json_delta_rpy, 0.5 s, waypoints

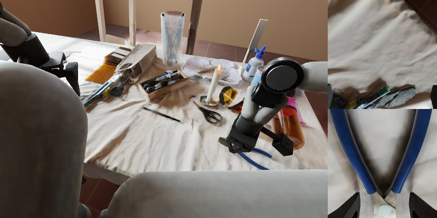R 297 -168 15, 0 0 -100, -81 59 0, 45. L 334 317 193, -1 -1 -100, -33 94 0, 89. Base. Camera 56 59 428, 70 -1 -72, -1 -100 0

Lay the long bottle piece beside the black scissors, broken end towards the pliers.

{"right": {"position": {"x": -2.1, "y": -1.6, "z": 44.1}, "rotation": {"roll": 0.4, "pitch": 1.2, "yaw": -5.4}, "grip": 0.57}, "left": {"position": {"x": 0.3, "y": -0.4, "z": -0.9}, "rotation": {"roll": -0.5, "pitch": 0.5, "yaw": -0.5}}, "base": {"forward": -0.4, "left": 0.0, "turn_left": 0.0}}
